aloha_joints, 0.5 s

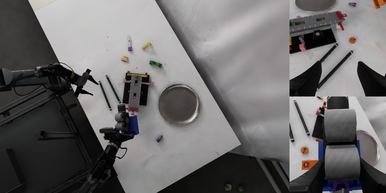R joints 26 55 -41 19 34 -60, 235 -137 242, 60 47 -65, 80 -39 45, 48. L joints -10 50 -20 -59 39 80, 181 138 166, 45 -62 -64, -80 -60 2, 61. Camera 310 -223 1442, 8 14 -99, 88 -48 0
[-0.179, 0.873, -0.341, -1.030, 0.687, 1.399, 0.61, 0.452, 0.968, -0.710, 0.329, 0.600, -1.045, 0.48]

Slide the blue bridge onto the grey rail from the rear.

[-0.177, 0.875, -0.342, -1.011, 0.679, 1.396, 0.60, 0.229, 1.340, -0.731, 0.634, 0.685, -1.172, 0.34]
